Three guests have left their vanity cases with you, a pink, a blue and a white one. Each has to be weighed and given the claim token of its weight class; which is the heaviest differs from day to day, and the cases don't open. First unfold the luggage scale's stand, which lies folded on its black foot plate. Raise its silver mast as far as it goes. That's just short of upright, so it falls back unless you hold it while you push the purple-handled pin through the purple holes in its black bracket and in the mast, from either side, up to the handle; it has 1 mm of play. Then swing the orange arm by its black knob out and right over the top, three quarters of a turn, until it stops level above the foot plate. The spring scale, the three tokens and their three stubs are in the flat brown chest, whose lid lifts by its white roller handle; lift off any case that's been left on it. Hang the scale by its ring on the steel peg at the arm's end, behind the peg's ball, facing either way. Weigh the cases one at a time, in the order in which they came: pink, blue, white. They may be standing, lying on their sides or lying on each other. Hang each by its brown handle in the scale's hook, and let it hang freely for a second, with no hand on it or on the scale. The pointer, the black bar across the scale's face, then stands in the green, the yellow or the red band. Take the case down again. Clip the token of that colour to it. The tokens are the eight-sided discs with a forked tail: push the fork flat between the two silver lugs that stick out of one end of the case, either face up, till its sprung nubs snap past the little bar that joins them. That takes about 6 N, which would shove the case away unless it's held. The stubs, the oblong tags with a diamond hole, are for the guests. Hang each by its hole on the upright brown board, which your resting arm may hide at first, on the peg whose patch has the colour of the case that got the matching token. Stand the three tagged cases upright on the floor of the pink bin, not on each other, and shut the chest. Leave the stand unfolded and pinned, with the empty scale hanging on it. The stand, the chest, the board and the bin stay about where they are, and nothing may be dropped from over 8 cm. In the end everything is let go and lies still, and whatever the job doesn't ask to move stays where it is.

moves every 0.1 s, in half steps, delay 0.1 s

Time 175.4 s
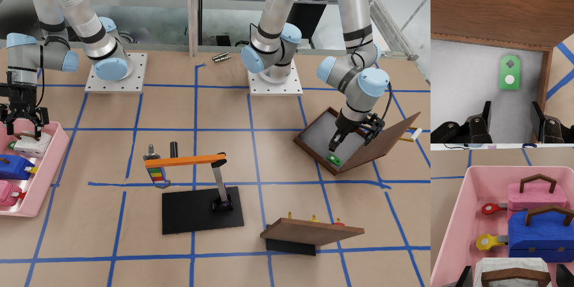C559 R349686360494563423400498506088 L628694367512599488432500426046

R502406546510500498500
R498398532528500496500
R492394516542500496500
R486390492564500495500
R484386474578500493500
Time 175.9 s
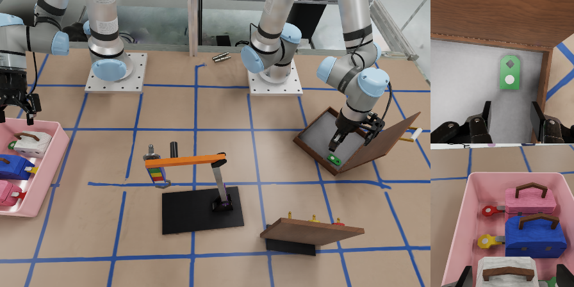C559 R348675365495568427400499506088 L628694367512599488432500426046

R480386464586500493500
R480386460588500493500
R482402466578500495500
R486418470566500497500
R492444480546500498500
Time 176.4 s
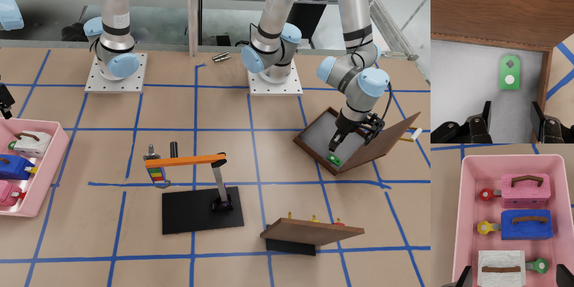C559 R345658360499593464400501506088 L628694367512599488432500426046

R494466488528500500500
R498482494516500500500
R498492496508500500500
hold
hold
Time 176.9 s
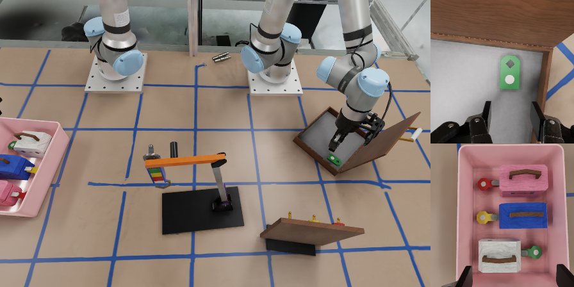C559 R344652358499598479400500506088 L628694367512599488432500426046

hold
hold
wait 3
L508518492
L514536486
L522556478
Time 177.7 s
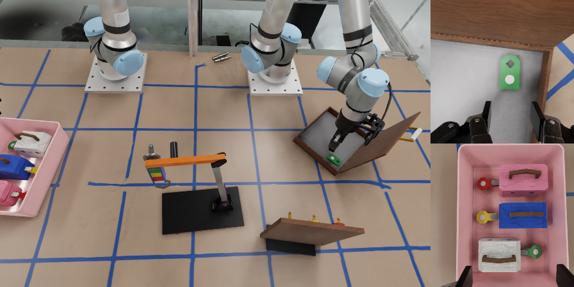C559 R344652358499598480400500506088 L628694367512599488432500426046

L526570474
L522572478
L518572482
L512560490
L506550494
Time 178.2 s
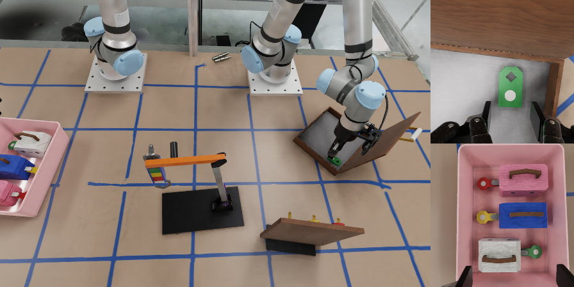C559 R344652358499598480400500506088 L631704364512599488432500426046

L504534498
L502522498
L500512500
L500506500
L500502500500500500460
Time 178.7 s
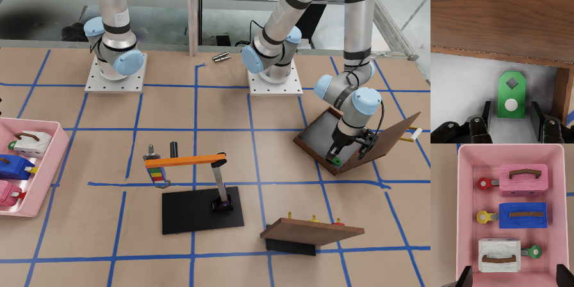C559 R344652358499598480400500506088 L632709363512599488432500426046

L500500500500500500460
L500500500500500500460
hold
L500500500500500500462
L500500500500500500471
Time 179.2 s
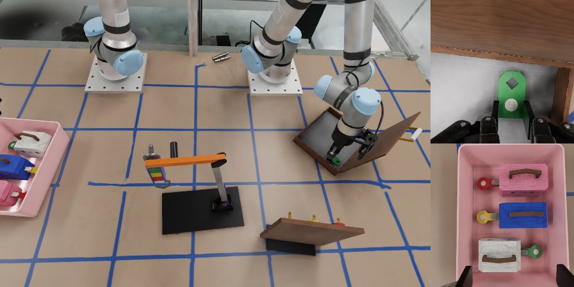C559 R344652358499598480400500506088 L632710363512599488432500426029

L500500500500500500471
L500500500500500500471
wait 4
L496478504
L492456508
L478416510496506496490
L464386508490514494490
L438374487476536486490
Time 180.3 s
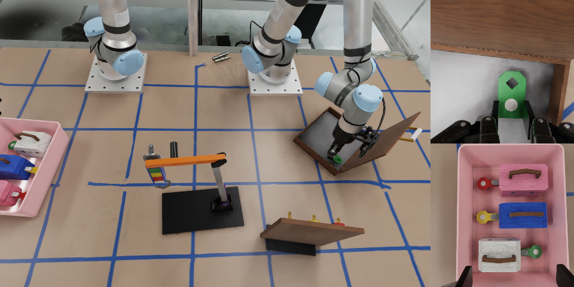C559 R344652358499598480400500506088 L631705364513598488432500427029

L416374467464556480490
L395378445452572473490
L379382429442584467490
L365388411434586467490
L353394398428582467490
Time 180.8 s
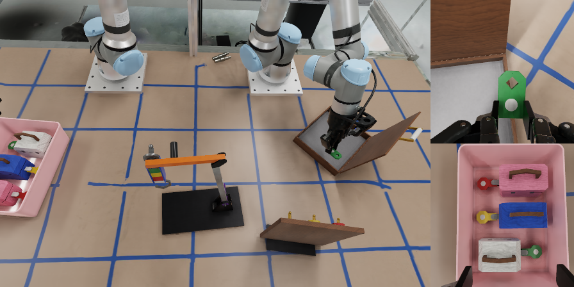C559 R344652358499598480400500506088 L619687358516592465414496450029

L347406386426572471490
L341416378424562477490
L339428372424552483490
L337436368422544489490
L337442366422540493490
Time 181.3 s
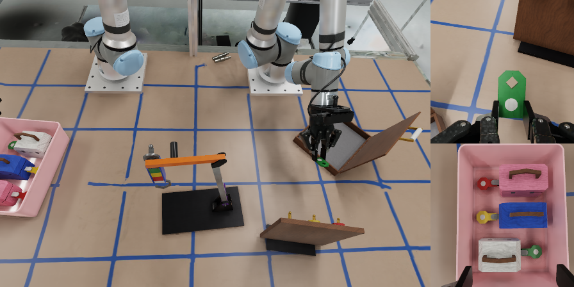C559 R344652358499598480400500506088 L597674341508570429401497485029

L337444364422536495490
L345450366424534495490
L351456366426532497490
L379476371432524497490
L405496373438518499490
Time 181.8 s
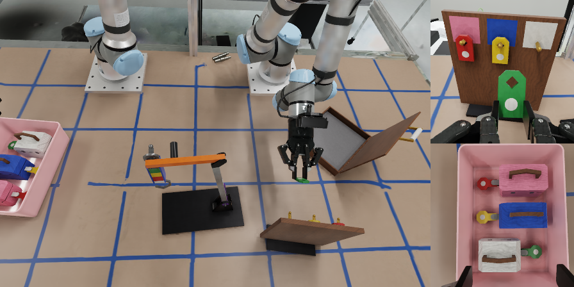C559 R344652358499598480400500506088 L574666320495537407400498505029

L435512387448510501490
L459522402458506504490
L475520432472504504490
L486514456482502502490
L492508476490500502490
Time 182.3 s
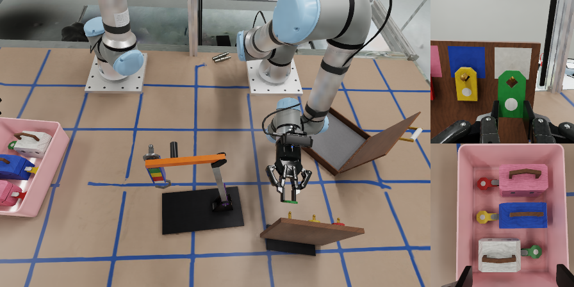C559 R344652358499598480400500506088 L564666303489512401401500511029

L496504488
L498502494
hold
hold
hold
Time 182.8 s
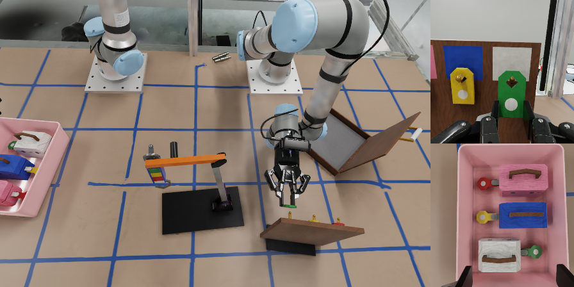C559 R344652358499598480400500506088 L564667301489508401401500511029

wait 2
L498500498
L498500496500500502490
L496502486
L496504478
L496508470
L496510466
L496510464
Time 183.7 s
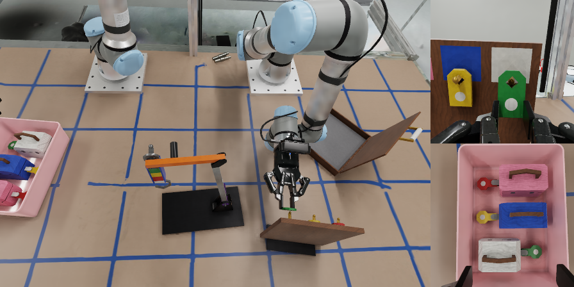C559 R344652358499598480400500506088 L563668299489508401401499511029

L496510464
L496508474
L498506482
L498504490
L500504496
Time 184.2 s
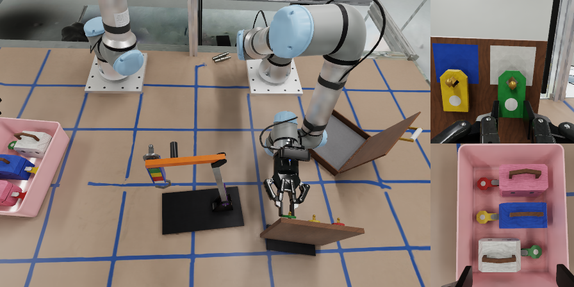C559 R344652358499598480400500506088 L563669294489508401401499511029

L500502498
hold
hold
hold
L500500500500500500517
L500500500500500500517
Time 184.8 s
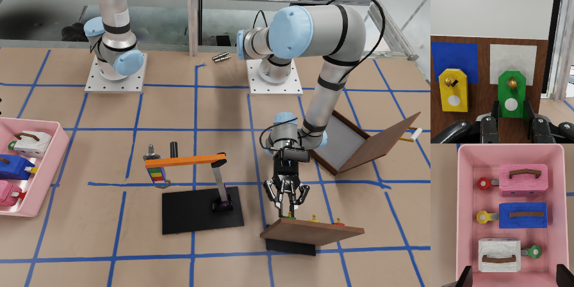C559 R344652358499598480400500506088 L562669294489508401401499511029

L500500500500500500517
L500500500500500500517
L500500500500500500517
hold
hold
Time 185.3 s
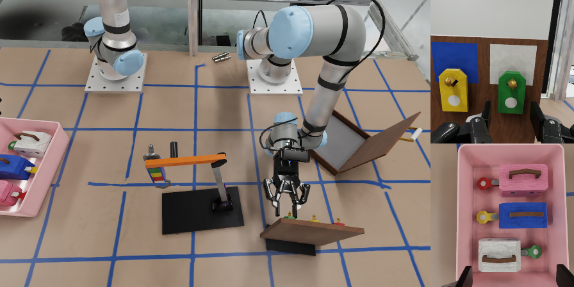C559 R344652358499598480400500506088 L562669294489508401401499511046

hold
hold
hold
hold
hold
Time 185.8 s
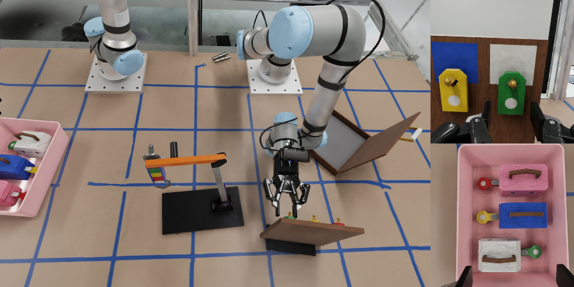C559 R344652358499598480400500506088 L562669294489508401401499511046

hold
L502494524
L506488546
L521472576506502498500
L539454598512502498500
L571432605528504494500
L599416607542506492500
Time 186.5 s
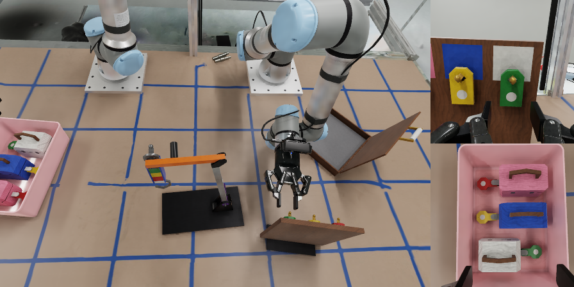C559 R344652358499598480400500506088 L565667301488511401401499512046

L617408603552508491500
L627404601558510489500
L627406597558510489500
L625408595558510489500
L625414593556510487500
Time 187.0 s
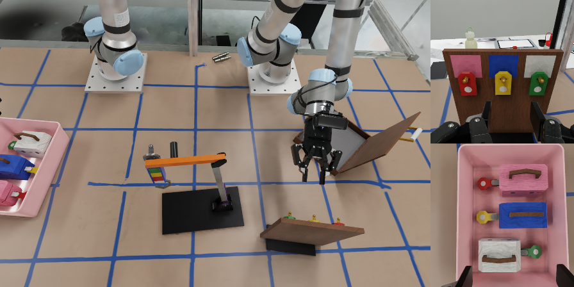C559 R344652358499598480400500506088 L582654315486537408401501515046

L627416593556510483500
L639420596556512477500
L651422600558516469500
L665430604560520459490
L677436606561524451490
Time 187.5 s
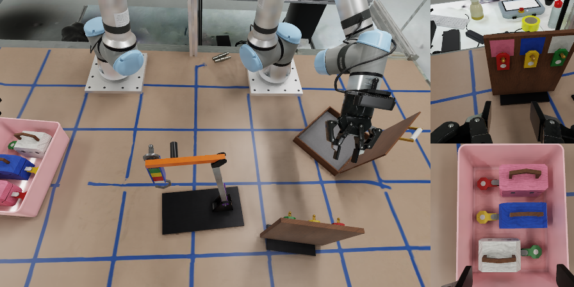C559 R344652358499598480400500506088 L599644326486561422402504521046

L687450606559528441490
L691460606557532435490
L695472602555536429495
L699478598553538425500
L695484592551538425500
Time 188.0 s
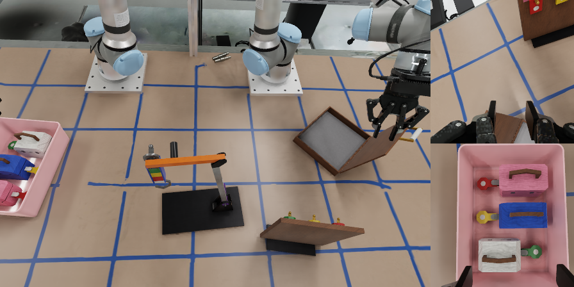C559 R344652358499598480400500506088 L627636341499584445410523537036

L691488588551538425500
L665500572543532436500
L641510556535528446500
L604528531524518464500
L574544513514512476500
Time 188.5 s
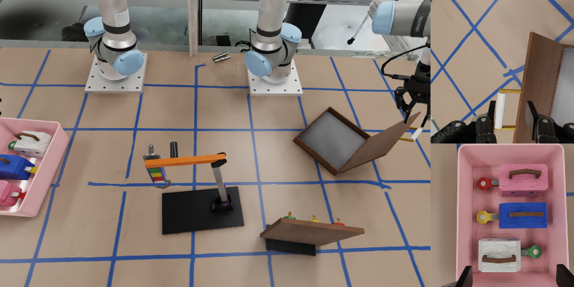C559 R344652358499598480400500506088 L656635354525591466434542562036

L546540502508506488500
L526532500504502494500
L514520500
L508510500
L504506500
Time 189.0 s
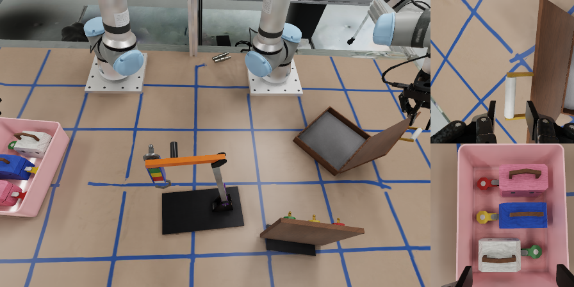C559 R344652358499598480400500506088 L663640355530590469439543566036

L504502500
L502502502
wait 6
L506518492
L512540486
L518556480
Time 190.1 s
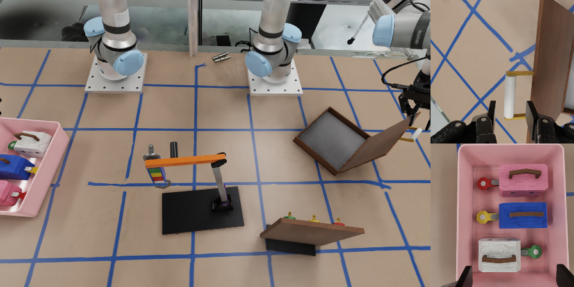C559 R344652358499598480400500506088 L664641355531590469439543566036

L520568476
L508554490502500496488
L494538506502498494488
L466514538504496488488
L441496563504492482490
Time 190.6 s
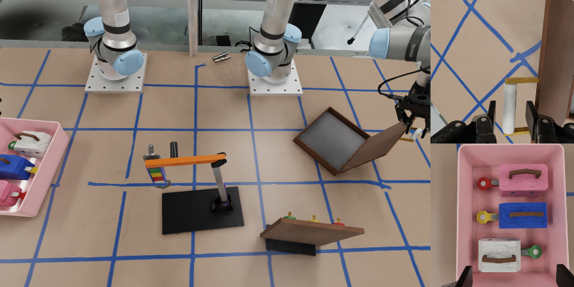C559 R344652358499598480400500506088 L666649354532590470440544566034

L417490591506488476494
L399490611506486472500
L389504623506484468500
L385516629506484466500
L385536631506482466500
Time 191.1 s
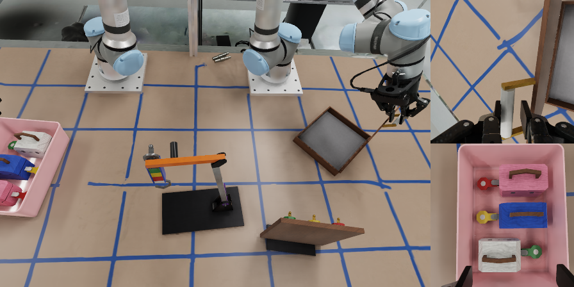C559 R344652358499598480400500506088 L654648367545586475441549564024

L385550629506482466500
L389568625506480466500
L393580621506480466500
L401596615504480466500
L407608609504480468500
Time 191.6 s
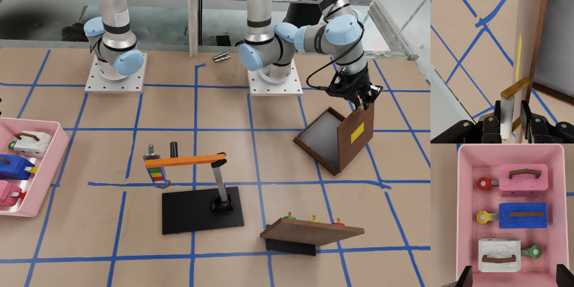C559 R344652358499598480400500506088 L637656386561577483445557561025

L415622599504480468500
L421634591504478468500
L433642579504478468500
L443648567504478468500
L457632552504482472500
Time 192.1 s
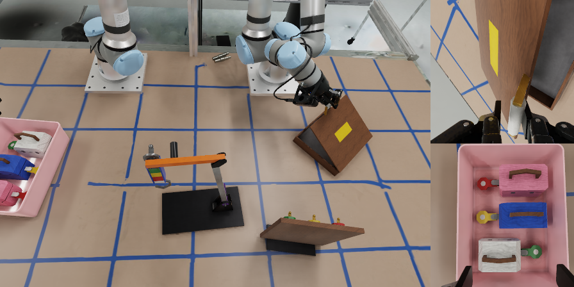C559 R344652358499598480400500506088 L624675400574567493448564556025

L468614540502484476500
L478592528502488482500
L484576520502490486500
L488566514502492488500
L490558510502494490500
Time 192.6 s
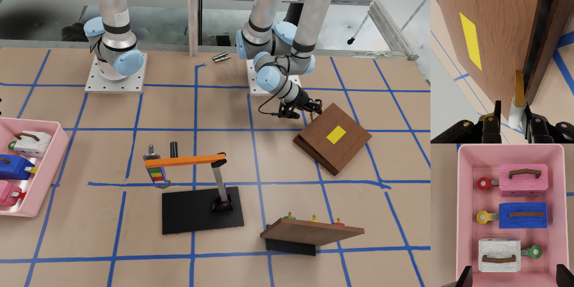C559 R344652358499598480400500506088 L619692406582558501451569553025

L492542506500496492500
L494528504500496494500
L478504500
L462486500
L438462497
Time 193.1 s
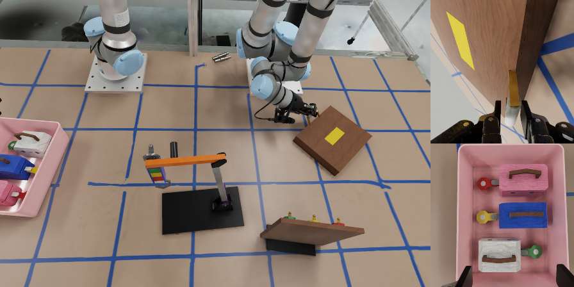C559 R344652358499598480400500506088 L618698407584554503452571552025

L420442495
L416416495500500500536
L420394497500502500536
L434394499500502500536
L448400501500500500536
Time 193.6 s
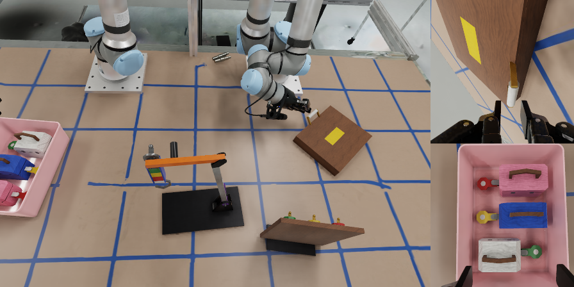C559 R344652358499598480400500506088 L607689406584554503452571552028

L466428502500500500528
L478452502500500500514
L488474500
L494486500
L496494500
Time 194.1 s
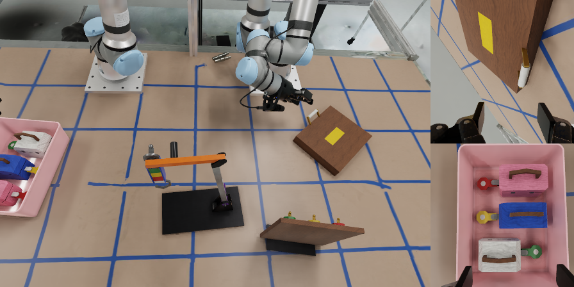C559 R344652358499598480400500506088 L602679407584554503453571553061

L498498498
L498498498
hold
hold
hold
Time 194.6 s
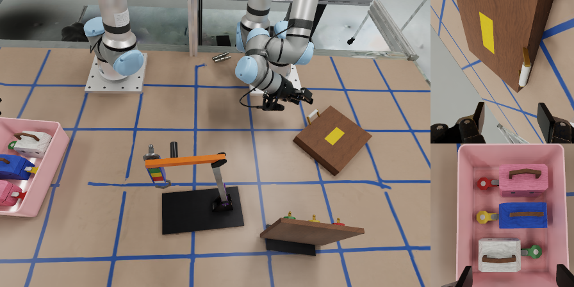C559 R344652358499598480400500506088 L602678406584554503453571553060

hold
hold
hold
hold
hold
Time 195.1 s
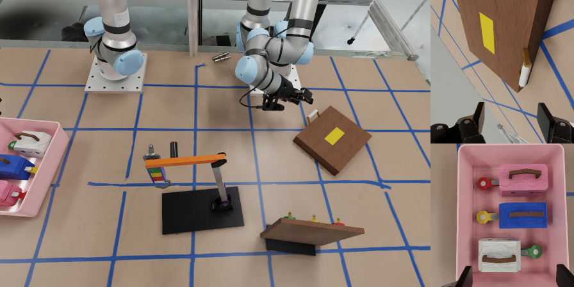C559 R344652358499598480400500506088 L602678406584554503453571553060

hold
hold
hold
hold
hold
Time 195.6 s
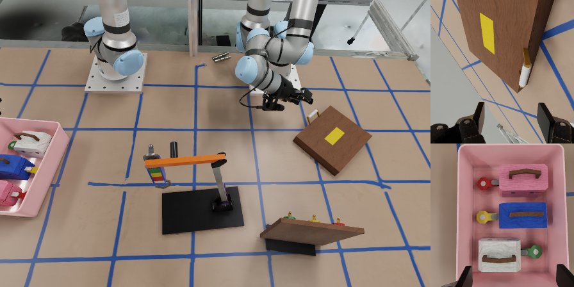C559 R344652358499598480400500506088 L602678406584554503453571552060

done
